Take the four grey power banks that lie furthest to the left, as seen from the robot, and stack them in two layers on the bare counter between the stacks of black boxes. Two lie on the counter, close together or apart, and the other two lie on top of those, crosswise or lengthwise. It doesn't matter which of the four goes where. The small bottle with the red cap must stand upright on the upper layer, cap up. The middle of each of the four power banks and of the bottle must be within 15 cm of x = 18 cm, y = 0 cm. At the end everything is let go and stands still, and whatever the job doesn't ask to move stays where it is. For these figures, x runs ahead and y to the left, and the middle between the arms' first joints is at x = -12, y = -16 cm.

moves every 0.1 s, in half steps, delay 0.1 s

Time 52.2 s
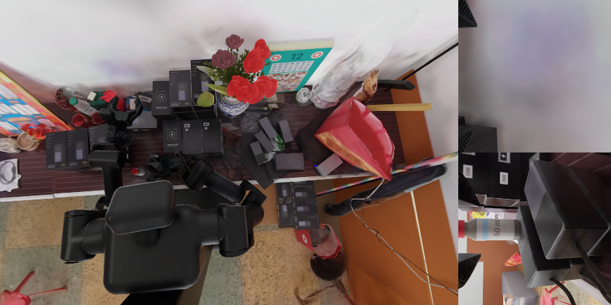C581 R396759268411543486516501401055e522731228 L376739361507526596600500493103e372733215

done
